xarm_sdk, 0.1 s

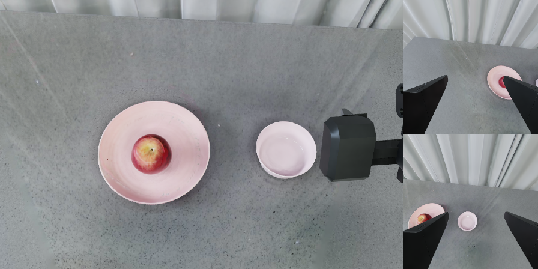R 350 -258 385, 79 -1 -61, -1 -100 0, 86. L 345 249 383, 77 0 -63, 0 -100 0, 86. Camera 159 -34 785, 42 -3 -91, -8 -100 0
right.set_servo_cartesian([350.4, -257.9, 385.1, -179.8, -52.2, -0.8])
right.set_gripper_position(846)
left.set_servo_cartesian([344.8, 249.3, 383.3, 180.0, -50.8, 0.2])
left.set_gripper_position(850)

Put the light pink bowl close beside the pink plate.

right.set_servo_cartesian([373.8, -261.7, 354.2, -178.1, -47.8, -1.7])
